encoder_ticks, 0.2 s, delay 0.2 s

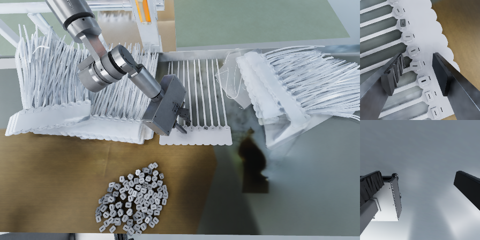R joints 121 -61 -71 -103 10 140 -7, 416 -525 110, 1 0 -100, 0 -100 0, 96. L joints 2 59 42 -86 -58 32 -57, 639 200 35, 38 -32 -87, -64 -77 0, 38. Camera 555 -1 556, 13 40 -91, 94 -33 -1
3427,1357,1243,875,2160,3644,1964,96,2069,2721,2530,1074,1389,2413,1396,38

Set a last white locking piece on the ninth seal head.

3427,1357,1243,875,2160,3644,1964,96,2069,2721,2530,1075,1386,2412,1398,32
